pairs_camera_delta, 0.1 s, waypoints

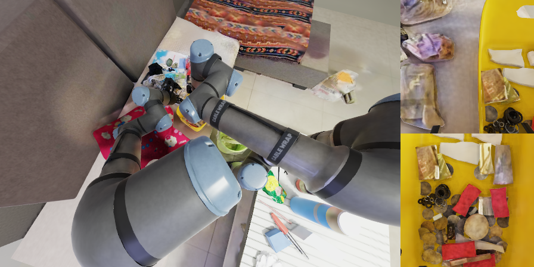R -4 -170 676, -3 28 96, 81 56 -14, 83. L -112 -213 759, 41 -21 89, 81 54 -24, 64. Camera 785, 3 -28 -96

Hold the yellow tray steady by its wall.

R: position x=-3 y=+9 z=+21 rotation rx=-0.1 ry=+0.6 rz=+1.9 grip=-8 | L: position x=+5 y=+3 z=+14 rotation rx=-0.1 ry=-0.2 rz=+0.0 grip=-11
